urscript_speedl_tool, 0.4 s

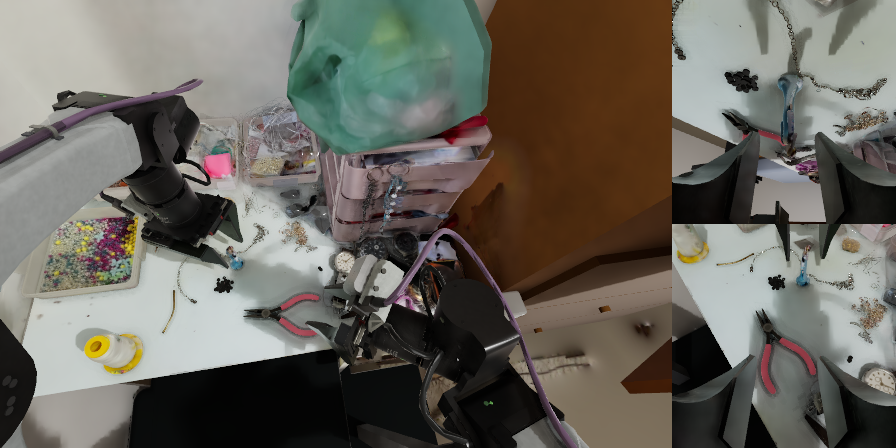R 18 462 118, -88 25 41, 43 1 90, 50. L -136 502 217, 16 98 -8, 34 2 94, 45. Camera 564, 7 88 47, 100 -8 0

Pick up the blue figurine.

speedl(in_tool([0.000, 0.000, 0.000, 0.00, 0.00, 0.00]), a=5) # right
rq_move(108) # right
speedl(in_tool([0.000, -0.001, 0.000, 0.00, 0.00, 0.00]), a=5) # left
rq_move(127) # left
